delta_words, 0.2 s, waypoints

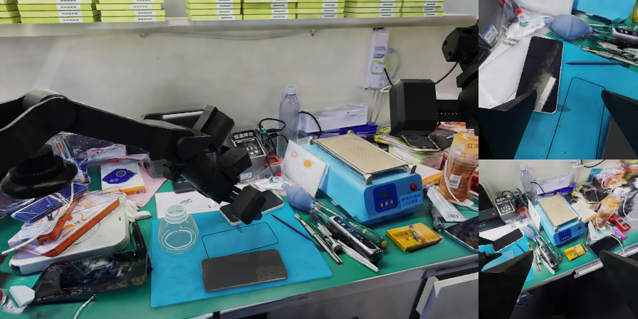R 276 160 393, 9 65 76, 99 -2 -11, 86. L 9 397 540, 54 78 32, 62 -10 -78, 85. Camera 453, 0 46 89, 100 0 0

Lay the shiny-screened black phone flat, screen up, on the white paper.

R right 0 tipaway 0 open 1 L right 12 down 4 near 84 tipaway 4 cw 19 tipleft 3
